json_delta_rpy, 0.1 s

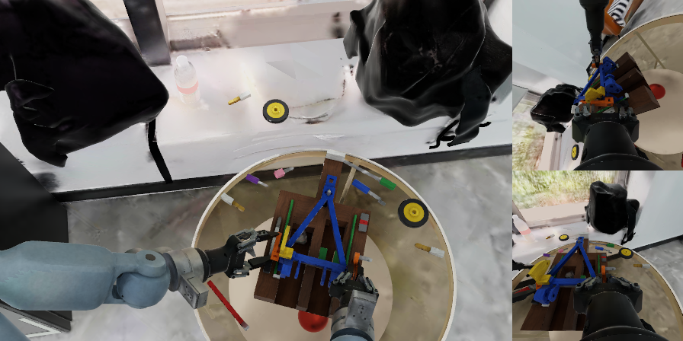R 444 -76 163, 75 10 -66, 13 -99 0, 9. L 413 97 159, 63 -62 -47, -63 -5 -77, 62. Camera 129 17 1232, 37 15 -92, 39 -92 0

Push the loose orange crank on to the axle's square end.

{"right": {"grip": 0.00}, "left": {"grip": 0.31}}
